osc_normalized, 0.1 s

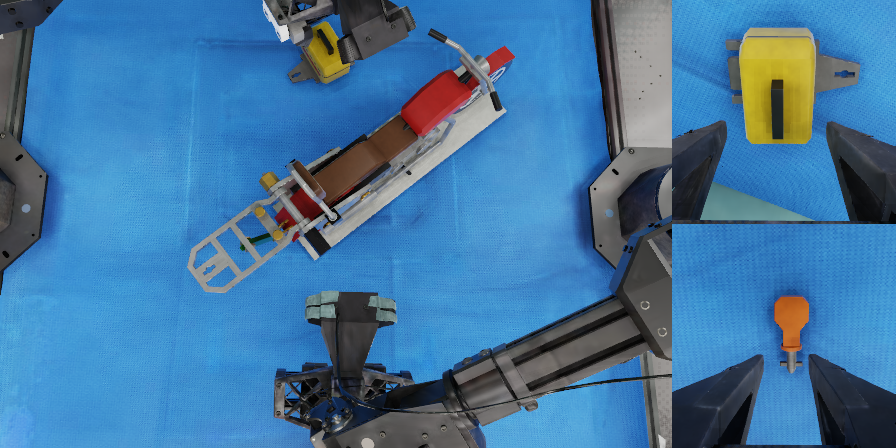R -209 -27 35, 17 1 -99, -1 -100 -1, 24. L 239 1 86, 1 1 -100, -51 86 0, 54. Camera -141 5 675, 19 -3 -98, 1 -100 4

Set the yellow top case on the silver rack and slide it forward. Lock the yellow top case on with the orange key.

[0.002, 0.003, 0.004, 0.000, 0.000, 0.000, 0.20, 0.000, 0.000, 0.000, 0.000, 0.000, 0.000, -0.72]
